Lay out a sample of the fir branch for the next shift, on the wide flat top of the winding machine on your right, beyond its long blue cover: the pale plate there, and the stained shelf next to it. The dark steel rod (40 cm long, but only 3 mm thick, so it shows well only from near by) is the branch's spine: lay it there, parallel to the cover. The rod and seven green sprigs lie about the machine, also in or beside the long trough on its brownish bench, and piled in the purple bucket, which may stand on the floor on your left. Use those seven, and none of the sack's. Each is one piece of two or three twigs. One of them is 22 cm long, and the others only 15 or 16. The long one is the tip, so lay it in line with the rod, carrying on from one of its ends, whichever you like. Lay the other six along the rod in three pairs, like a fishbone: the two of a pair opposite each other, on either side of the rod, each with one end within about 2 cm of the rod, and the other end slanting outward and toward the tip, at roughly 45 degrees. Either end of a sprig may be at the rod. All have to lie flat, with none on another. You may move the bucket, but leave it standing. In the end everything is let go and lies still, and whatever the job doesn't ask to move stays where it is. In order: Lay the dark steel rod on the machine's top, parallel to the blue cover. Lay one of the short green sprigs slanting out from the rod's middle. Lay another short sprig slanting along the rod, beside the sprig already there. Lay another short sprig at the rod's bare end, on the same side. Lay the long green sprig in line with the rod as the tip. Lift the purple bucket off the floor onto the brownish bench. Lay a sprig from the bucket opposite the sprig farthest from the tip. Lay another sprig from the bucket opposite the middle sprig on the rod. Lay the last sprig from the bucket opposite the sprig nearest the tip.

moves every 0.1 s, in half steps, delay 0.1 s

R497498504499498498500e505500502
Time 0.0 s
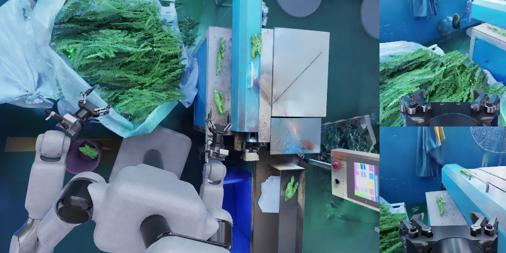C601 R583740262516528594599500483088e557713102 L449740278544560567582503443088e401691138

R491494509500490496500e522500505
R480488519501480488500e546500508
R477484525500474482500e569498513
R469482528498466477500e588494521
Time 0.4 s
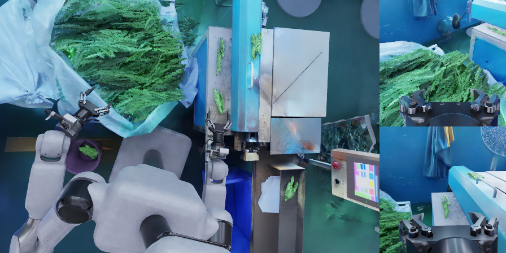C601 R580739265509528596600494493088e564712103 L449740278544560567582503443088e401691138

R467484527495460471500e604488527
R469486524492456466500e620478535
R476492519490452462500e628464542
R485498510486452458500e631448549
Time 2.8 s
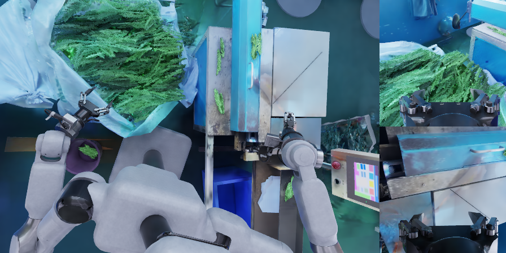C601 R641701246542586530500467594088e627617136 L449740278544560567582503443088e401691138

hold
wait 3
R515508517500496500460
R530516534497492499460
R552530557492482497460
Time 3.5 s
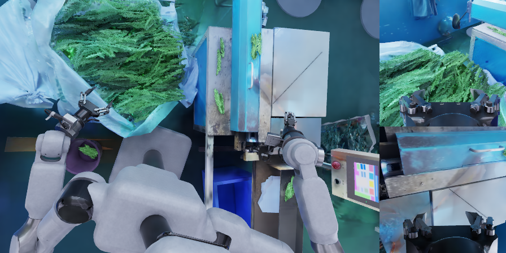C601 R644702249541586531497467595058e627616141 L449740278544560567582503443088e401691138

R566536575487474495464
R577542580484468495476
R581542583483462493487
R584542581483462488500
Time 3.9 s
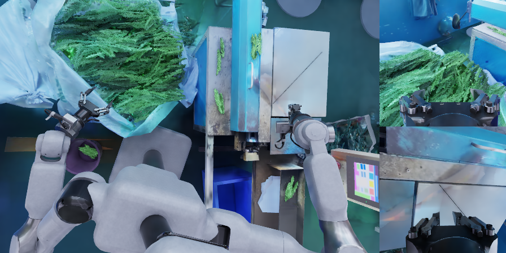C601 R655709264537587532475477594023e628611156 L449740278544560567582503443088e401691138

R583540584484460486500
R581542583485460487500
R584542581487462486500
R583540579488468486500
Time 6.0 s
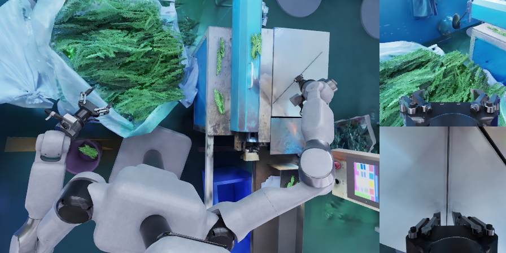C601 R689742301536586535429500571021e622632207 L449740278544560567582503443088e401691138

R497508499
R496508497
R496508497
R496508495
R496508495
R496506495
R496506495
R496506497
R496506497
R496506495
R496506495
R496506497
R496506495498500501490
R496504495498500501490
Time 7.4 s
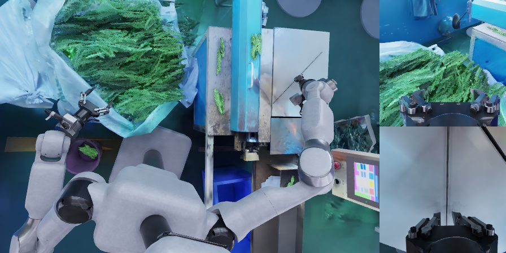C601 R690742302536586536429500571020e622632208 L449740278544560567582503443088e401691138

R496506497498500501481
R495506498498498501486
R497504499500498500494
R497502499
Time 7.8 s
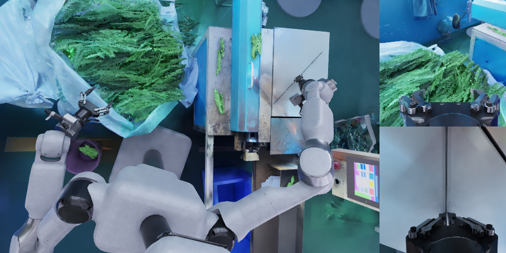C601 R689743301536586535429501571003e622632208 L449740278544560567582503443088e401691138

R497504499
R496504497
R498502496
R496502497
R496502497
R499502498
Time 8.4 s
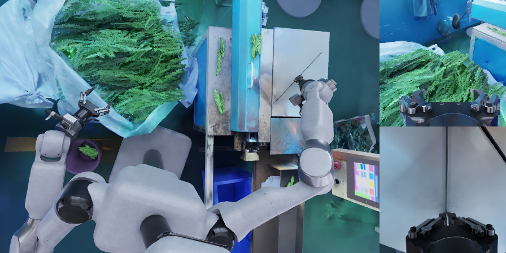C601 R689743301536586536429500570003e622632207 L449740278544560567582503443088e401691138

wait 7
R499482494
R499460489
R506448462500490500497
R511442437504478498497
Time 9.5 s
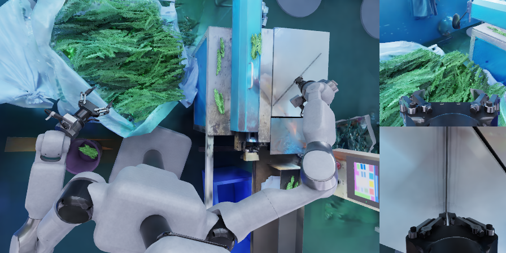C601 R688740298534587535427501569003e623629203 L449740278544560567582503443088e401691138

R513460409502460499497
R504474404503444501497
R505482402503440501497
R511484403504438498497e513486427
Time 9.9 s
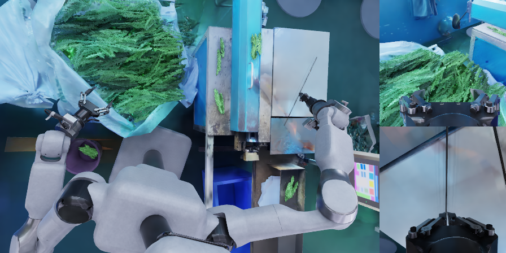C601 R688735280519587544408500540003e629621185 L449740278544560567582503443088e401691138

R513494404504444498497
R518502400503452496497
R518518429503474496497
R518530460503494496497
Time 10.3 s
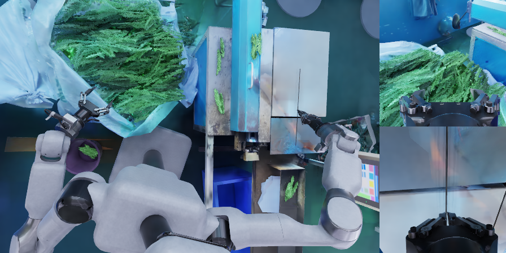C601 R688737259501587549400499502003e632621173 L449740278544560567582503443088e401691138

R510528488
R510526497
R511506508
R510498502
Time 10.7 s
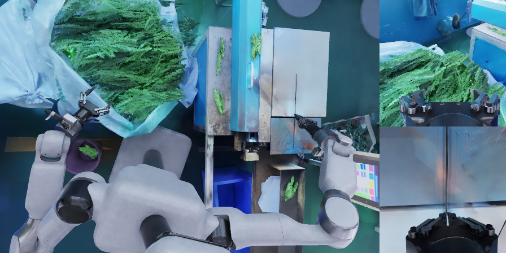C601 R689743256500587550400500501003e633624171 L449740278544560567582503443088e401691138

R508500498
R508500498
R508498498
R508498498
R508500498
R508500498
R508498498
R508498498
R508500498
R508500498
R508498498
R508498498501500497514
R508496498501500497509
R508496498499500498506
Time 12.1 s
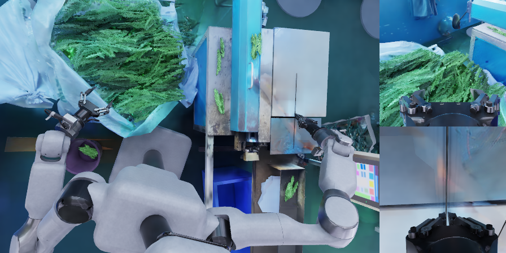C601 R689743256500586550400500500008e633624172 L449740278544560567582503443088e401691138

R510496497
R510496497
R510496497
R510496497
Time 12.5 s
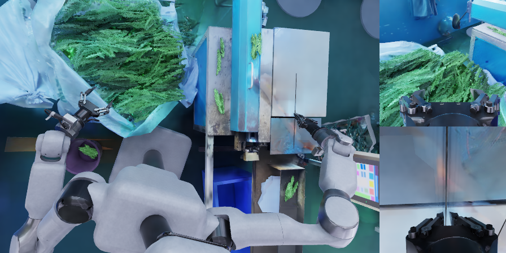C601 R688743256500587550400500500011e633624172 L449740278544560567582503443088e401691138

R510496497
R508496498
R505496502
R504498503
R504498503
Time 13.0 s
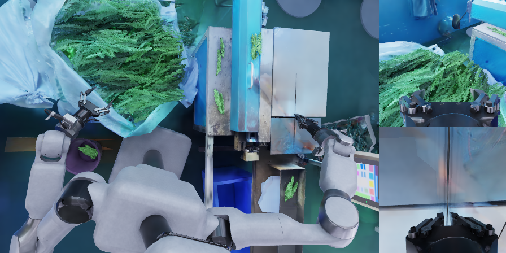C601 R689743256501587549400500500011e633624172 L449740278544560567582503443088e401691138

R502498504
R499498503
R499498503
R499498503
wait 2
R499476503
R498456501
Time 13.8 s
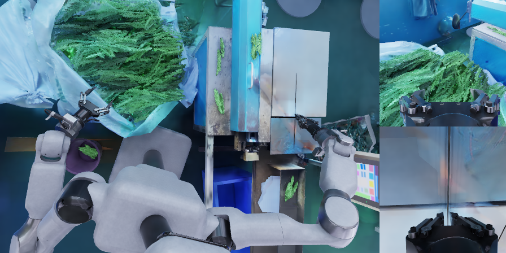C601 R690742256501587550400501500011e633623171 L449740278544560567582503443088e401691138

R488444517500500500540
R475444530500500500540
R452452566500498500540
R434462588498498501530
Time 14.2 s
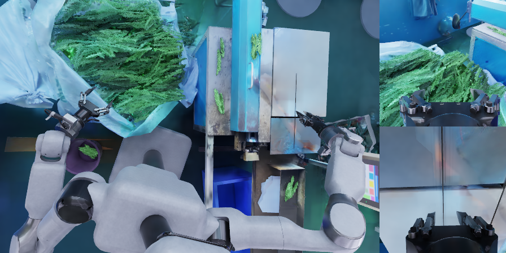C601 R687731261501587550400501501047e630618171 L449740278544560567582503443088e401691138

R420474604498498501519
R418484605496498500509
R416494601494498501500
R418492605
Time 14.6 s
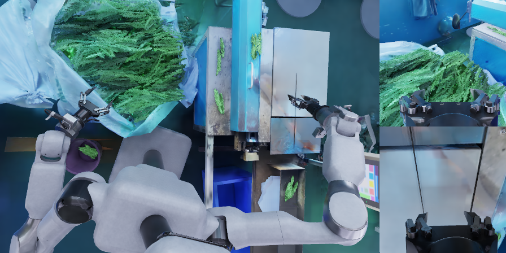C601 R672725282501588548400501500071e626613182 L449740278544560567582503443088e401691138

R421494603496498500500
R424492604e456496593
R426490608496498500500e449500596
R429492604495500498500
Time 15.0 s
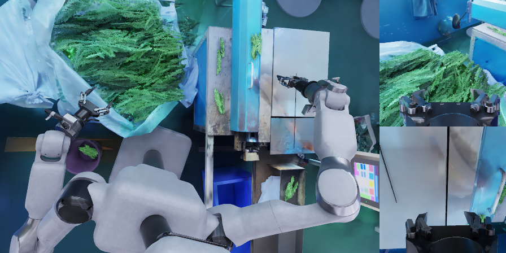C601 R655723304500589546400500499071e618612199 L449740278544560567582503443088e401691138

R428490607496500497500
R426488608
R431488605497500499500
R437490598e430536585
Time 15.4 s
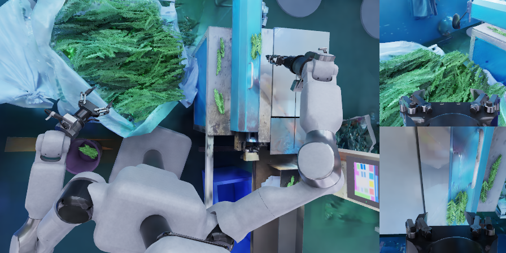C601 R639721325500590543400501499071e608615217 L449740278544560567582503443088e401691138

R453490577e441530567
R473494553498498496500
R494498523
R500498509
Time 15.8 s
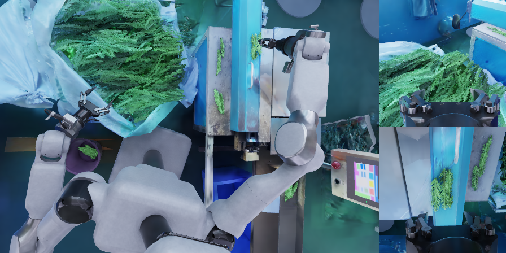C601 R629720339500590543400501498071e598620228 L449740278544560567582503443088e401691138

R504500500
hold
R501504497
hold
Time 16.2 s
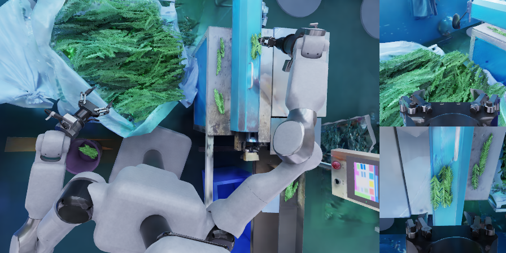C601 R629719340500590543400501498071e598621229 L449740278544560567582503443088e401691138

hold
R504522498503502501500
R507542496
R505574493507502501500
R504588500514502502500
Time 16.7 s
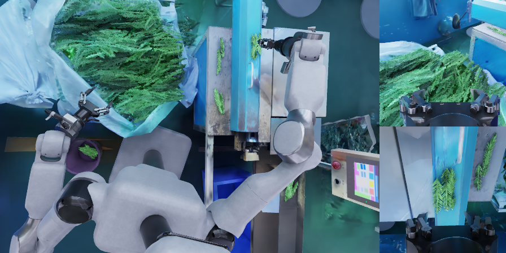C601 R631725340501589545400502500071e599623229 L449740278544560567582503443088e401691138

R497586495508500503500
R496572497
R496542506
R497528508
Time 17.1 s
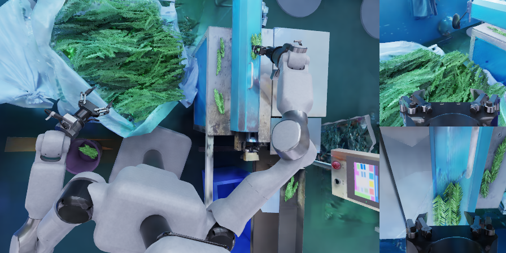C601 R632741339501587549400501500071e602630229 L449740278544560567582503443088e401691138

R497510508503500501460
R496502506501500502460
R497498504500500500460
R496500502500500500460
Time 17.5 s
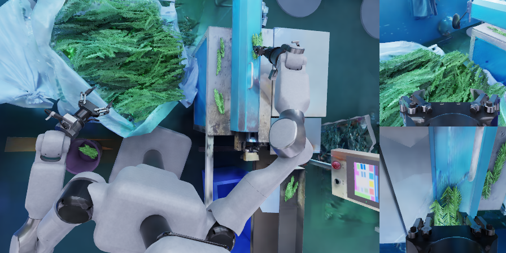C601 R632743340501587549400501500043e602633230 L449740278544560567582503443088e401691138

R496498502500500500460
R496498502501500502460
R496498502
hold
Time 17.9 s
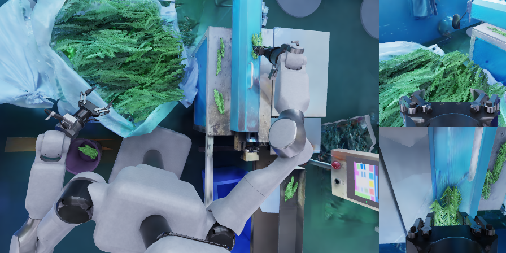C601 R631743340501587549400501500043e602633230 L449740278544560567582503443088e401691138

hold
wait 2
R504480498
R506460495
R532452469499504498490
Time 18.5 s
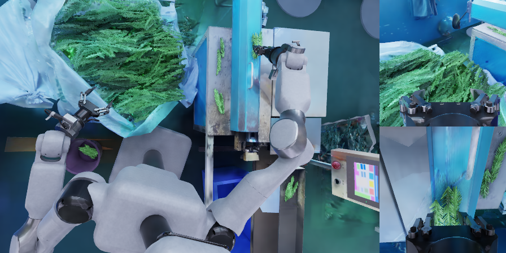C601 R631740340500587550400500500043e602631229 L449740278544560567582503443088e401691138

R551460441499508498490
R576476414499516498490
R582486400498520501490
R586494393498526501490
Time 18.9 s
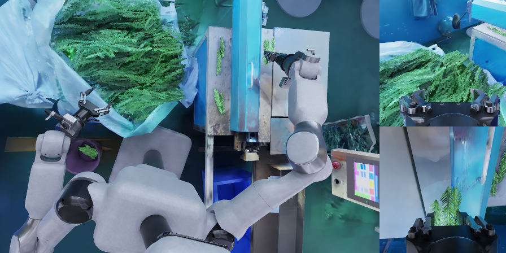C601 R644732328505586550400501508043e609621219 L449740278544560567582503443088e401691138

R587496395500530500490
R580500396499530503490
R582500395498532501490
R586500398498534501490
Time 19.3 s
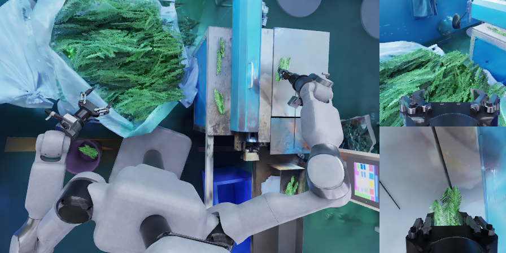C601 R662731307516587548405501530043e617614204 L449740278544560567582503443088e401691138

R584498399500534500490
R588498397500534500490
R586498398498532501490e518490446
R588498399498530501490e516494450
